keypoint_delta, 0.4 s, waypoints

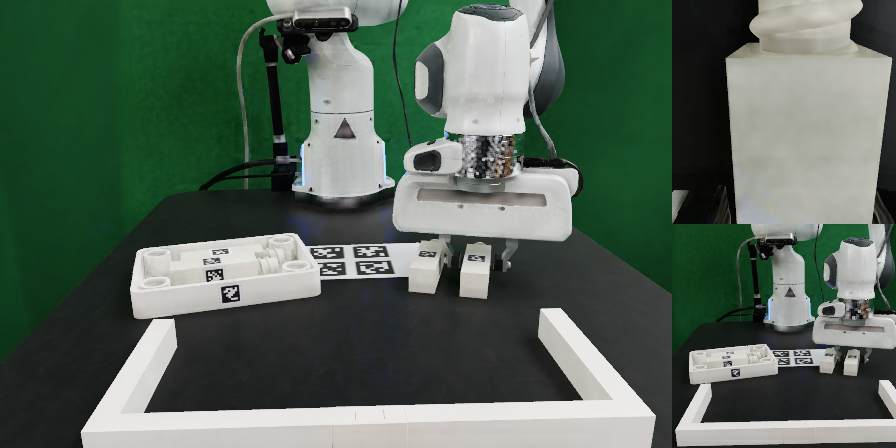R 164 248 651, 0 100 0, 96 0 -28, 40. Camera 274, -1 29 96, 100 2 0

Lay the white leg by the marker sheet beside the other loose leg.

R500451499492500505511500499
